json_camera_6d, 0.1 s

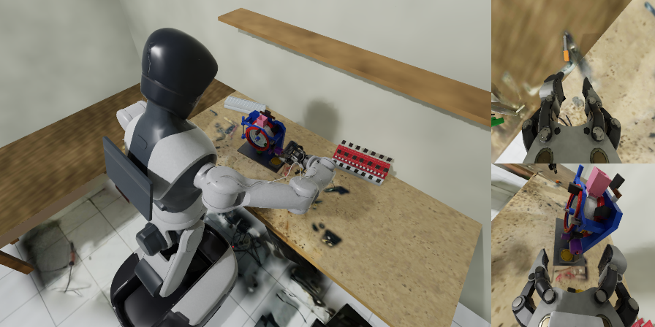R 209 -70 1284, -64 -40 66, 61 -78 12, 100. L -450 -324 1647, -3 8 100, 100 4 3, 32. Camera 1164, 0 -63 -77
{"right": {"position": [0.209, -0.070, 1.284], "rotation": [-0.465, -0.482, -0.743, 0.612, -0.781, 0.124], "gripper": 0.100}, "left": {"position": [-0.450, -0.324, 1.647], "rotation": [0.042, -0.996, 0.080, 0.999, 0.044, 0.027], "gripper": 0.032}}

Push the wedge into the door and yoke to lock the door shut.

{"right": {"position": [0.209, -0.070, 1.284], "rotation": [-0.465, -0.482, -0.743, 0.612, -0.781, 0.124], "gripper": 0.100}, "left": {"position": [-0.458, -0.328, 1.659], "rotation": [0.013, -0.994, 0.105, 0.999, 0.016, 0.029], "gripper": 0.033}}
